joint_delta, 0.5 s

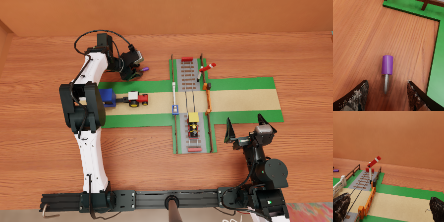R joints 7 2 0 -2 1 -2, 245 -226 183, 99 9 -5, 9 -99 5, 96. L joints 1 147 119 -47 41 65, 544 151 22, 22 -65 -72, -94 -34 1, 51. Camera 61 35 795, 34 -1 -94, -3 -100 0

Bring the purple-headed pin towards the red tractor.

L460485437610478369501
